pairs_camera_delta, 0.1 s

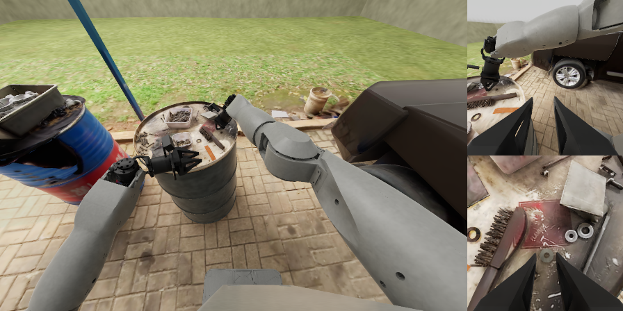R -87 -171 872, -43 35 83, 51 -67 54, 33. L -131 7 535, 89 -19 42, 42 71 -57, 35. Base. Head 0 51. Camera 595, 0 -62 -78

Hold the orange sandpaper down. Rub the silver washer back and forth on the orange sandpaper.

R: position x=+0 y=-2 z=-3 grip=+1 | L: position x=+1 y=+1 z=+2 rotation rx=+0.5 ry=+0.0 rz=+0.2 grip=+1 | base forward=+0 left=+0 turn_left=+0.0
